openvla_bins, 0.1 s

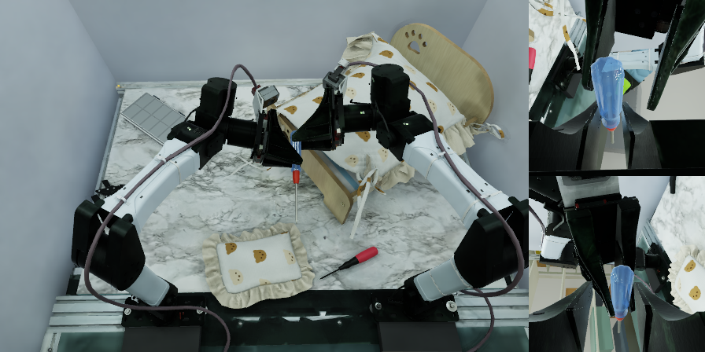R 74 -78 755, -98 5 17, 17 25 95, 46. L 63 -35 754, 98 16 12, 16 -26 -95, 21. Camera 957, -2 -50 -87

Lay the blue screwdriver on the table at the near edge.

128 128 128 128 128 128 130 128 128 128 128 128 128 0
